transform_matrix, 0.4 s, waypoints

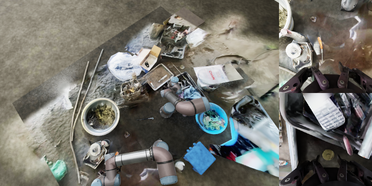R 44 -428 30, 14 22 -97, -84 54 0, 67. L 446 547 272, 0 0 -100, -87 50 0, 75. Camera 227 220 1683, 8 -33 -94, -97 -23 0
right matrix: -0.518 -0.844 0.138 0.044 -0.816 0.536 0.218 -0.428 -0.258 0.000 -0.966 0.030; gripper: 0.067
left matrix: -0.496 -0.868 -0.003 0.446 -0.868 0.496 0.003 0.547 -0.002 0.004 -1.000 0.272; gripper: 0.075

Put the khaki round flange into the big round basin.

right matrix: -0.520 -0.843 0.142 0.046 -0.815 0.539 0.214 -0.423 -0.257 -0.005 -0.966 0.012
left matrix: -0.497 -0.868 -0.001 0.446 -0.868 0.497 0.002 0.547 -0.001 0.002 -1.000 0.273
